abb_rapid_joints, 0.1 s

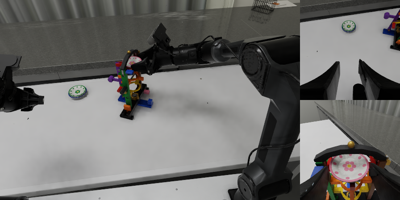R joints 10 105 -67 -88 -54 63, 406 -32 205, 36 87 -34, 92 -38 -1, 61. L joints -9 48 -46 0 45 0, 240 263 226, 70 -5 -71, -13 -99 -6, 32. Camera -172 -31 582, 72 -4 -70, -9 -99 -4
T_ROB_R: MoveAbsJ [9.7,105.3,-67.1,-87.7,-54.0,63.4], vmax, fine, tool0;
T_ROB_R: g_MoveTo 61.4;
T_ROB_L: MoveAbsJ [-8.8,48.4,-45.7,0.1,45.4,-0.2], vmax, fine, tool0;
T_ROB_L: g_MoveTo 31.5;

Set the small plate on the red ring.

T_ROB_R: MoveAbsJ [10.3,105.7,-68.7,-87.8,-53.2,64.0], vmax, fine, tool0;
T_ROB_R: g_MoveTo 54.7;
T_ROB_L: g_MoveTo 32.6;
